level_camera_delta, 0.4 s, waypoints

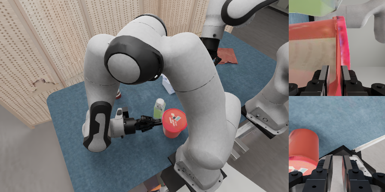R 279 549 549, -10 85 -52, 98 0 -18, 12. L 62 676 352, 99 1 15, 1 -100 -1, 12. Camera 793, 0 80 60, 100 0 0

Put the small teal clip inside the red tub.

R500500500500500500501 L500503501499500501488
